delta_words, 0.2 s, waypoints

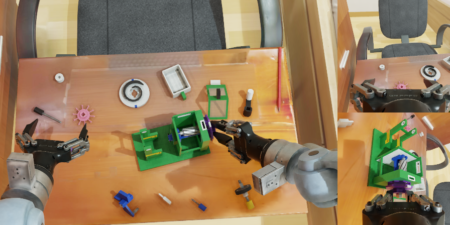R 102 1032 298, -58 65 50, -19 -70 69, 26. L -227 968 294, 9 60 79, 99 -2 -10, 104. Camera 1099, 0 95 31, 100 0 0

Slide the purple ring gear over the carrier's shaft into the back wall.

R left 6 up 1 near 2 tipaway 0 close 11
